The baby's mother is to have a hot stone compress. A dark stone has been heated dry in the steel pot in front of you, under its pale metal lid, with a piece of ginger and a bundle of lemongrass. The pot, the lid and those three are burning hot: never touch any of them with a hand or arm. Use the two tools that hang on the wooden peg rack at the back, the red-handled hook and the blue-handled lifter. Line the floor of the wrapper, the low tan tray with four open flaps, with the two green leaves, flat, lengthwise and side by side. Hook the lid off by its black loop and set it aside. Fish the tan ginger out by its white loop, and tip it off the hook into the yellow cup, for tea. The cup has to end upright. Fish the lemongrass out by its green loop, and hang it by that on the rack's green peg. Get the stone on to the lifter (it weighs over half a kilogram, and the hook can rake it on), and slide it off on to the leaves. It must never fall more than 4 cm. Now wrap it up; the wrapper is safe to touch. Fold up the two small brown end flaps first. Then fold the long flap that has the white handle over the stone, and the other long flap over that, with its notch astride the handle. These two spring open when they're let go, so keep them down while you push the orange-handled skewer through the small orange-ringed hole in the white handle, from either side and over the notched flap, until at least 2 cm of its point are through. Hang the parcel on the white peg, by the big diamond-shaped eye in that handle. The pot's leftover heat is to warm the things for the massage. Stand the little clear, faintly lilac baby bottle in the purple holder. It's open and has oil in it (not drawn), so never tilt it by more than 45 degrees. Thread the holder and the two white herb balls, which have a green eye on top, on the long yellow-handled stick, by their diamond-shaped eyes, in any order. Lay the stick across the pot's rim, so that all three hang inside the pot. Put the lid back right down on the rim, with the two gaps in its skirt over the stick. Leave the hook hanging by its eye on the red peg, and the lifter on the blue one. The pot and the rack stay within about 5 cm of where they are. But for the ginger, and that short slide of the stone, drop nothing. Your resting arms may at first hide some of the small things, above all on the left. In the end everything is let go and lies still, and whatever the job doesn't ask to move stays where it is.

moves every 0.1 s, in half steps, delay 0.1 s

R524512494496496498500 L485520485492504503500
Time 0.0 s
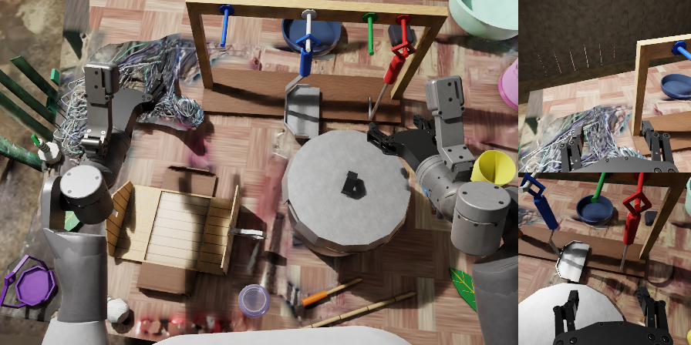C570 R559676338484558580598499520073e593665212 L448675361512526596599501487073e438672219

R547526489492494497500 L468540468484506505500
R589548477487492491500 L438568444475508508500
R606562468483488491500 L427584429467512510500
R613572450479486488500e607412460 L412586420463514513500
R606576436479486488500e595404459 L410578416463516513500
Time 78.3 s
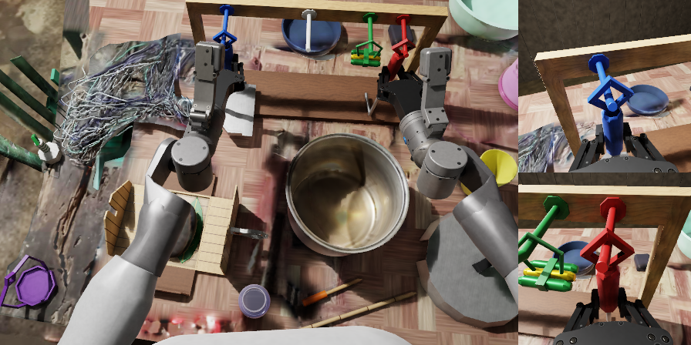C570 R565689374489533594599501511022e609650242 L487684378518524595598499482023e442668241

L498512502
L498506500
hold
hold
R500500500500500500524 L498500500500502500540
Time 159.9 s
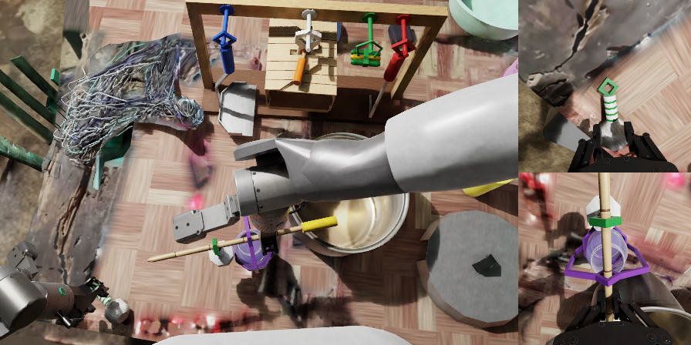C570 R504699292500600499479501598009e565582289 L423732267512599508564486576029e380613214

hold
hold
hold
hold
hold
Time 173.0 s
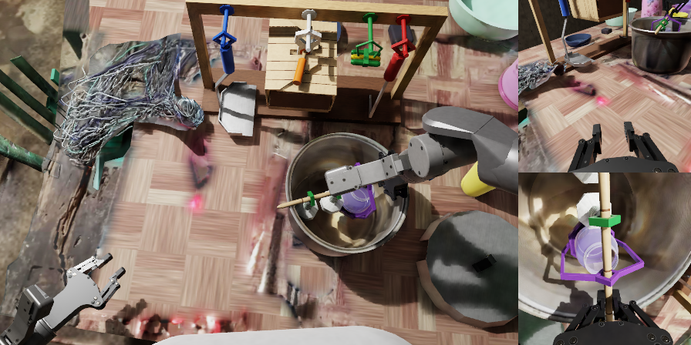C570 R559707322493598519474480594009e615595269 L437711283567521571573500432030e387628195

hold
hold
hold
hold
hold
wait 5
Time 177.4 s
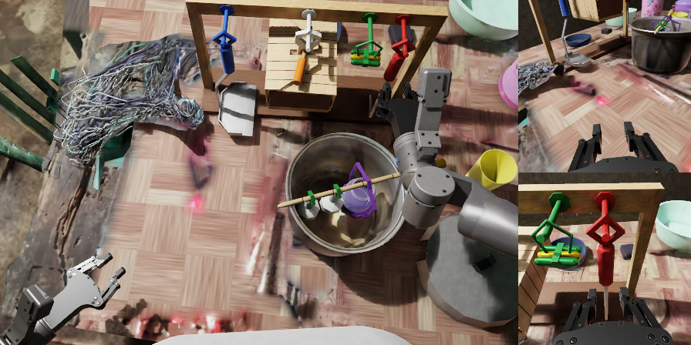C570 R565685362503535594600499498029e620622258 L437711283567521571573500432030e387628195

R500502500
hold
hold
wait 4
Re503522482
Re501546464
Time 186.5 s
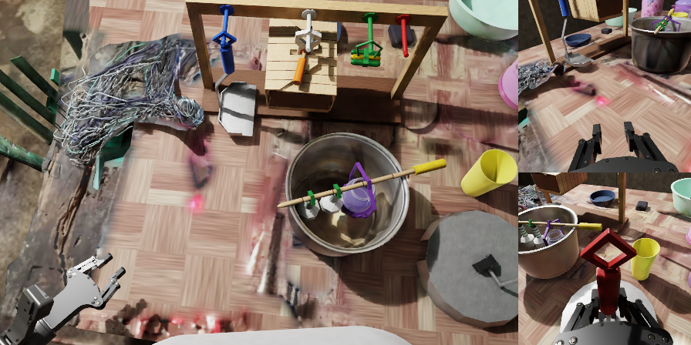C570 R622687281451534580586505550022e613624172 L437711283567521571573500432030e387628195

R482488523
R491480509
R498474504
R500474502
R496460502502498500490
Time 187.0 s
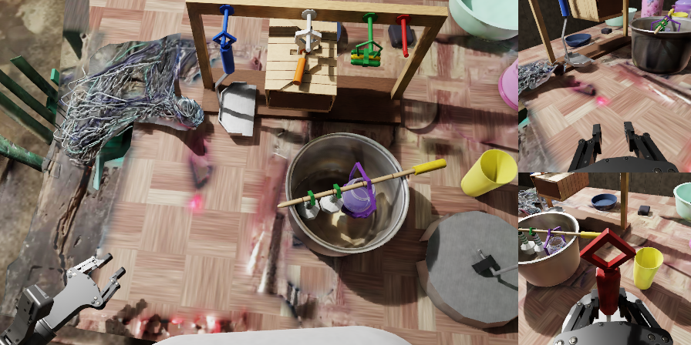C570 R619684285451534580586505551022e614622173 L437711283567521571573500432030e387628195

R494444504504496500490
R490420505502494500490
R488402505502494500490
R480392505502492500490
R476392506502490500490e487494483
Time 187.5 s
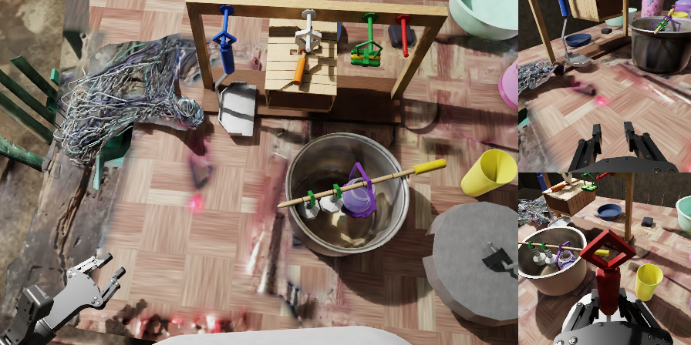C570 R617667285447534578584506554022e614616170 L437711283567521571573500432030e387628195

R469396508502490498490e487506489
R465394517506490498490
R449400520504486500490
R439414522502484498490
R414446534502478498490e522516528
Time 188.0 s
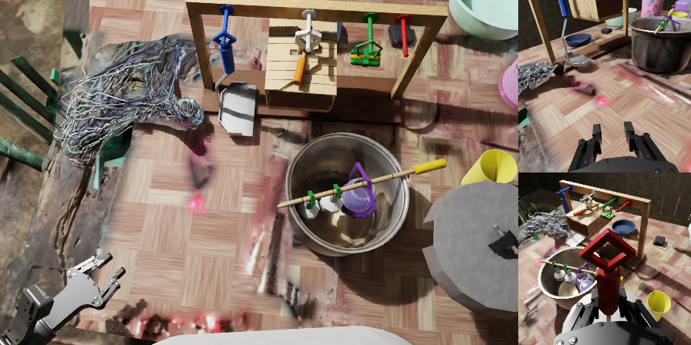C570 R608643289440534573579506562022e614614169 L437711283567521571573500432030e387628195

R397476544502474500490e531526544
R387486550504474502490
R387492550504474500490
R385494549502474500490
R385492547502474500490
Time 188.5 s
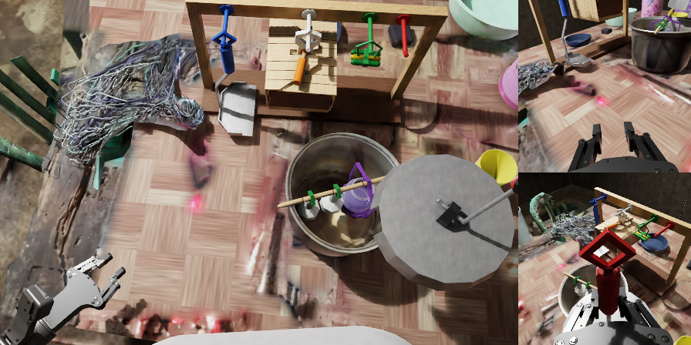C570 R579639302426534558563505578022e624615184 L437711283567521571573500432030e387628195

R391494544502474500490
R395494542502476502490
R413498539500482500490
R426504533500488500490
R438506533502494500490e515474569
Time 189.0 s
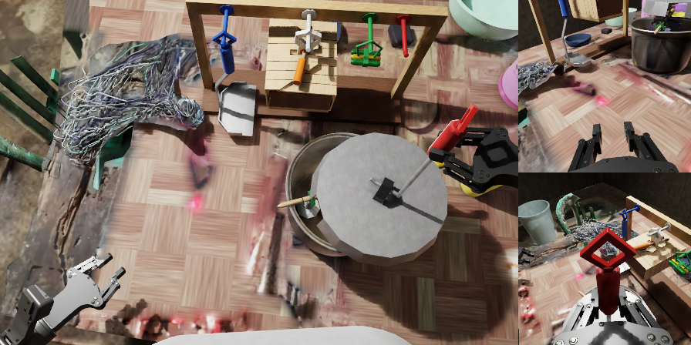C570 R557639311417534545550506587022e634609204 L437711283567521571573500432030e387628195

R444508530
R458504523
R469502514
R484500507
R494496502
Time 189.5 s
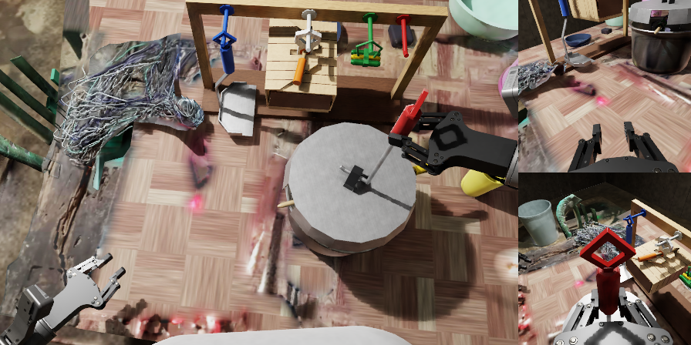C570 R547642317417534544548505587022e636602217 L437711283567521571573500432030e387628195

R500494502
R500492502
R498492502
R498492500
R498492500
R498494502
R498492502
R498492500
R500494500
R500492502
R498492502
R498498502
R500502502
R500508502
R500508502
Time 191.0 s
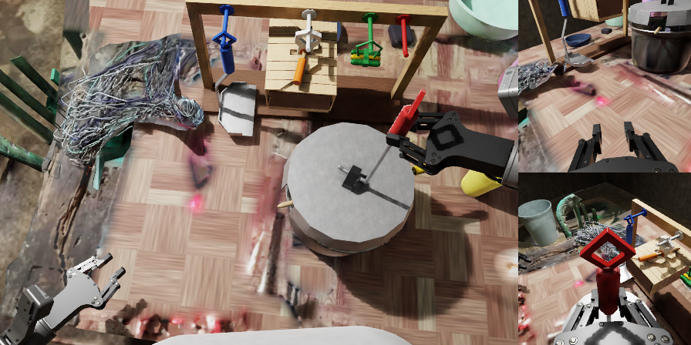C570 R546643317417534544548505588022e636602218 L437711283567521571573500432030e387628195

R500512502
R500516502
R500518500
R498520500
R498520500
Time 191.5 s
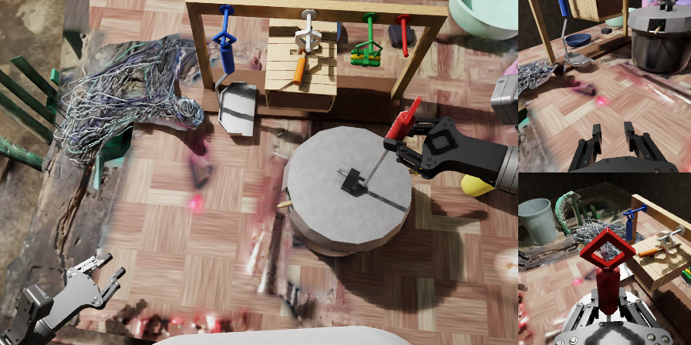C570 R547647318417534544548505588022e636600220 L437711283567521571573500432030e387628195

R498520500
R500516500
R500518500
R500512500
R500506500
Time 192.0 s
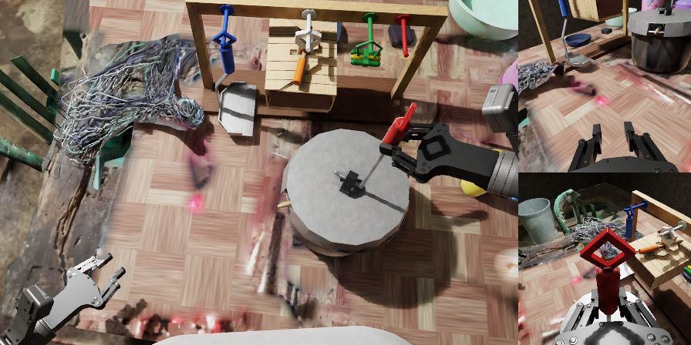C570 R546652318416533544548505588022e636599223 L437711283567521571573500432030e387628195

hold
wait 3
R513502491
R529504482498498502490
R546500475
R556498472
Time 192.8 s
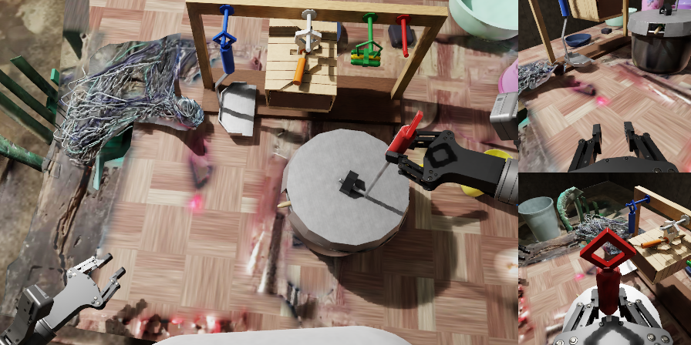C570 R550653315416533542547506588022e636601218 L437711283567521571573500432030e387628195

R560490476510510501490
R561484478518514501490
R555480490530524504490
R555478508542532505490
R549502539543538507490
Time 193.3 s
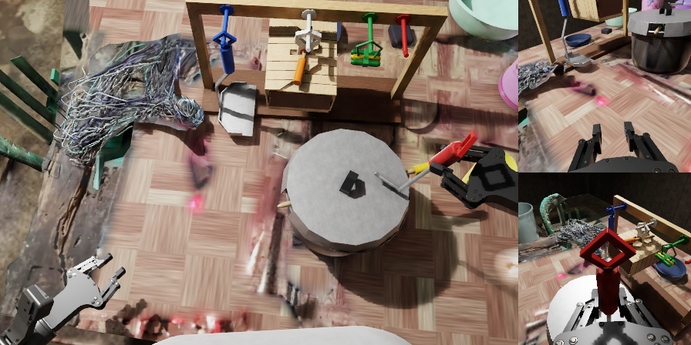C570 R565650311422524558558491581022e632613199 L437711283567521571573500432030e387628195

R543522569537544507490e488546505
R520558587514542503490e502546548
R499580598498542502490
R475592596484536501490
R461590595476532504490
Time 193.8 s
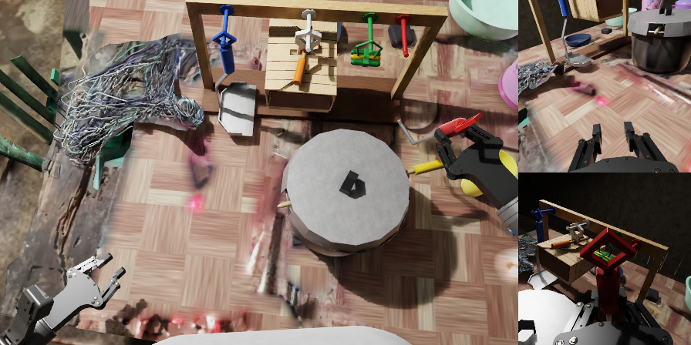C570 R573664331452512587585481549022e629625204 L437711283567521571573500432030e387628195

R453576600477532510490
R452566606475534514490
R461548599479530516490
R471530590485526515490
R485516567493522509490
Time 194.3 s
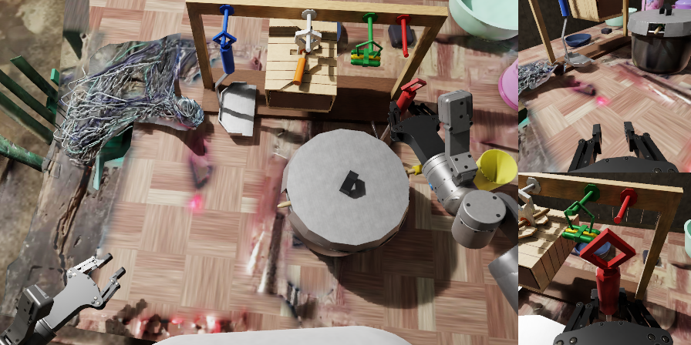C570 R565685354478532592597497524022e614650220 L437711283567521571573500432030e387628195

R491504547498518504490
R496500524500508500490
R495498508
hold
hold
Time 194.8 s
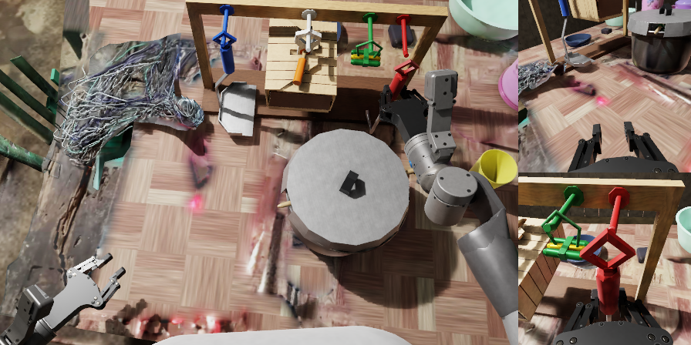C570 R564687362486533593599500515022e606657228 L437711283567521571573500432030e387628195

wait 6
R501500510
R501500518502502502490
R502498526
R500500526
R502500530
R502502534
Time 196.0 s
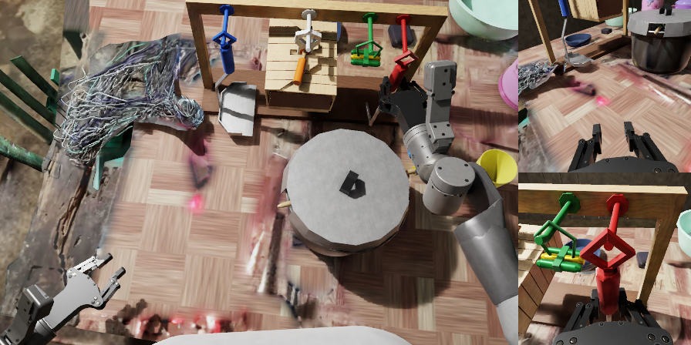C570 R564687368487532594599501514022e604658231 L437711283567521571573500432030e387628195

R502504534
R500504534
R500510522
R499512512
R500510504
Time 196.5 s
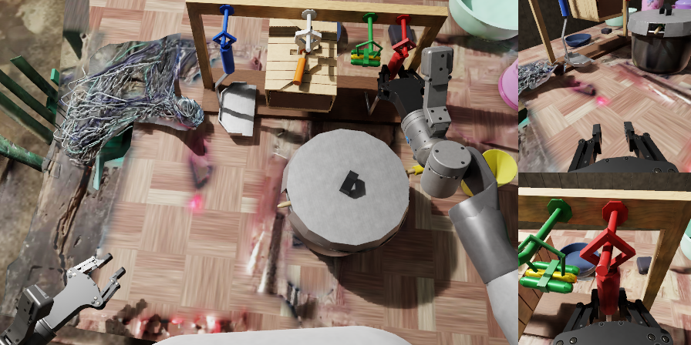C570 R565689374487532594599501514022e601658237 L437711283567521571573500432030e387628195

hold
hold
hold
R500502500500502500523
R500502500500502500523
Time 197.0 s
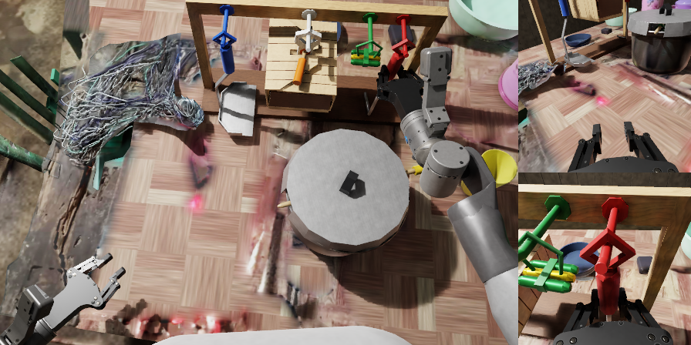C570 R565690375487532594599501514023e601658237 L437711283567521571573500432030e387628195

R500502498500500500519
hold
hold
hold
hold
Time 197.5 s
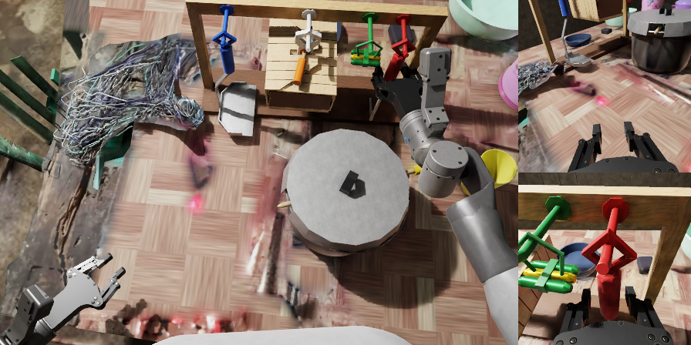C570 R564690375487532594599501514043e601658236 L437711283567521571573500432030e387628195

R504492478
R507484455
R517476435
R522470422
R530468424
